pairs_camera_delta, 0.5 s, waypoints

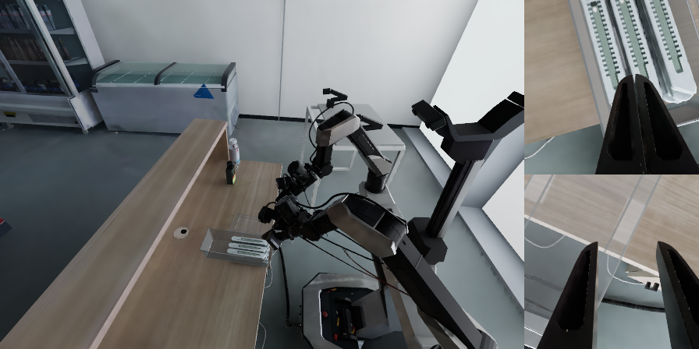R 72 122 1021, -69 63 35, -26 -67 69, 27. L 8 221 833, -65 36 67, 41 -57 71, 0. Camera 864, 0 -78 -62

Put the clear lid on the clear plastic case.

R: position x=-13 y=+10 z=+27 rotation rx=+9.5 ry=-28.9 rz=-13.7 grip=-1 | L: position x=+0 y=+0 z=+0
